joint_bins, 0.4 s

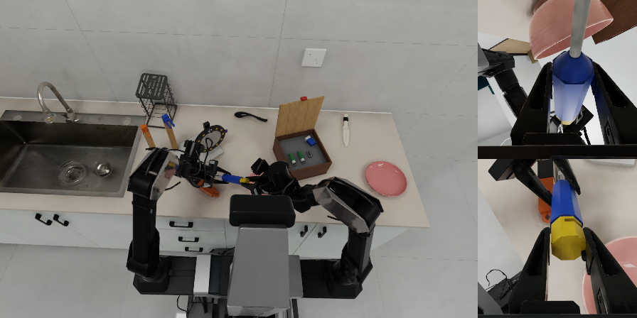R joints 47 113 -44 -35 12 5, 283 15 168, 42 75 -51, 80 -58 -18, 26. L joints -20 120 -54 -8 -49 -98, 324 90 119, 7 -84 -54, 88 -20 42, 29. Camera -172 47 1051, 53 0 -85, 2 -100 2

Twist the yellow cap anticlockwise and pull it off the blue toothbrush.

127 116 135 134 129 127 0 126 127 131 124 129 126 0
